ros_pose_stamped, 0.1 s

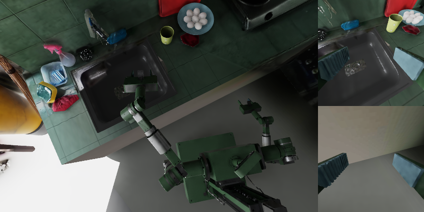R 506 -408 -576, 75 0 -66, 0 -100 0, 86. L 632 440 180, 74 -10 -67, -13 -99 0, 86. Base. Head 31 6. Camera 245 422 1131, 20 -4 -98, -19 -98 0
right_pose: {position: {x: 0.5060, y: -0.4080, z: -0.5762}, orientation: {x: -0.912, y: 0.001, z: -0.411, w: 0.000}}
right_gripper: {position: 0.0858}
left_pose: {position: {x: 0.6322, y: 0.4395, z: 0.1802}, orientation: {x: 0.911, y: -0.057, z: 0.407, w: 0.027}}
left_gripper: {position: 0.0857}
base: {forward: 0.0000, left: 0.0000, turn_left: 0.000}
head: {pan: 0.548, tilt: 0.101}

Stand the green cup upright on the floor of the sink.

right_pose: {position: {x: 0.5060, y: -0.4081, z: -0.5762}, orientation: {x: -0.912, y: 0.002, z: -0.411, w: 0.000}}
left_pose: {position: {x: 0.6323, y: 0.4393, z: 0.1803}, orientation: {x: 0.911, y: -0.058, z: 0.408, w: 0.027}}
left_gripper: {position: 0.0851}
base: {forward: 0.0089, left: 0.0006, turn_left: -0.020}
